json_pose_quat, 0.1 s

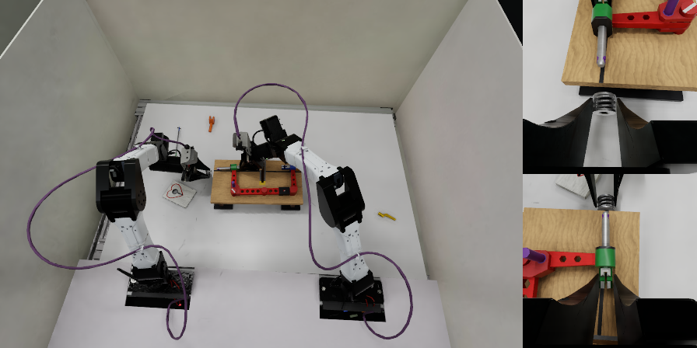R 390 73 102, -8 86 -50, 100 9 -1, 16. L 375 201 71, 11 -94 -33, -99 -10 -5, 28. Camera -108 -23 984, 47 2 -88, 5 -100 0
{"right": {"position": [0.390, 0.073, 0.102], "rotation": [0.371, -0.587, -0.637, -0.333], "gripper": 0.016}, "left": {"position": [0.375, 0.201, 0.071], "rotation": [0.373, 0.593, -0.559, 0.444], "gripper": 0.028}}

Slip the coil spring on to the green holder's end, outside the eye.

{"right": {"gripper": 0.004}, "left": {"position": [0.379, 0.186, 0.097], "rotation": [0.380, 0.573, -0.554, 0.469], "gripper": 0.015}}
